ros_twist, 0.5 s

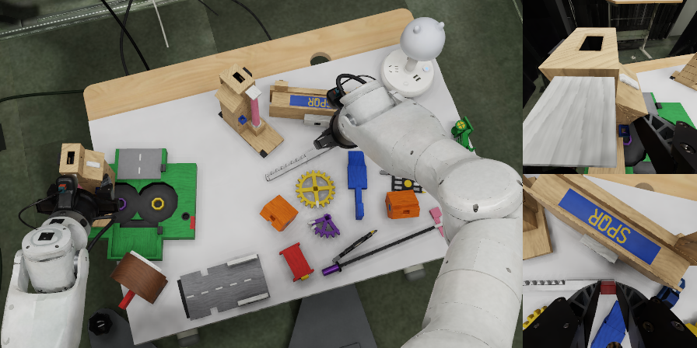R 500 -322 56, 25 6 -97, 23 -97 0, 22. L 515 194 134, 74 -20 -64, -26 -97 0, 58. Camera 83 -37 1230, 31 -8 -95, -26 -96 0

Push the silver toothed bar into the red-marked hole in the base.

right_twist: {linear: {x: 0.000, y: -0.001, z: 0.020}, angular: {x: 0.00, y: 0.00, z: 0.00}}
right_gripper: {position: 0.000}
left_twist: {linear: {x: -0.009, y: -0.033, z: 0.000}, angular: {x: 0.00, y: 0.01, z: 0.18}}
left_gripper: {position: 0.017}
